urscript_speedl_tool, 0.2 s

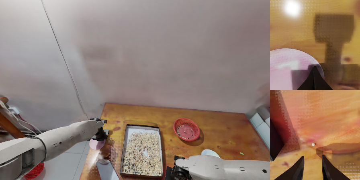R 209 846 201, 0 100 0, 94 0 -34, 27. L -214 875 457, 6 99 11, 99 -5 -9, 0. Base. Camera 888, 1 67 74, 100 -1 0

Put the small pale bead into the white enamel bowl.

speedl(in_tool([0.000, 0.000, 0.000, 0.00, 0.00, 0.00]), a=5) # right
rq_move(179) # right
speedl(in_tool([0.004, 0.003, -0.003, 0.00, 0.00, -0.02]), a=5) # left
rq_move(253) # left
set_base([0.000, 0.000, 0.00])
